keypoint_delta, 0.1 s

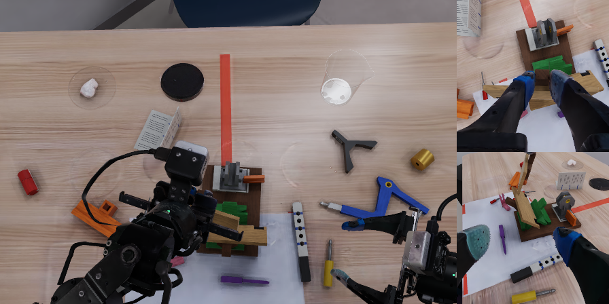R 155 651 90, -93 22 30, 33 7 94, 60. L -41 648 166, 25 81 53, 94 -8 -33, 14. Camera 814, 0 94 33, 100 0 0

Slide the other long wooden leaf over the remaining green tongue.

R538506505499507503502481511 L531496532469516487493514475
